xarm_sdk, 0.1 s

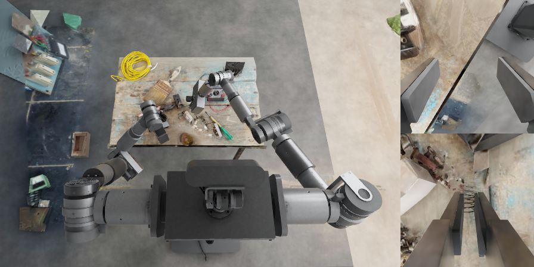R 558 89 31, 3 36 -93, 100 -7 1, 8. L 362 239 108, -1 -1 -100, -86 -50 1, 44. Camera -43 55 1203, 35 -1 -94, 0 -100 1
right.set_servo_cartesian([558.4, 89.3, 30.9, 179.7, -21.1, 85.9])
right.set_gripper_position(83)
left.set_servo_cartesian([361.7, 238.9, 108.0, 179.5, 0.0, -59.8])
left.set_gripper_position(471)

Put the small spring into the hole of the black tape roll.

right.set_servo_cartesian([558.9, 88.0, 31.7, 179.9, -21.0, 85.4])
right.set_gripper_position(12)
left.set_servo_cartesian([361.7, 238.8, 107.9, 179.5, 0.1, -59.8])
left.set_gripper_position(477)
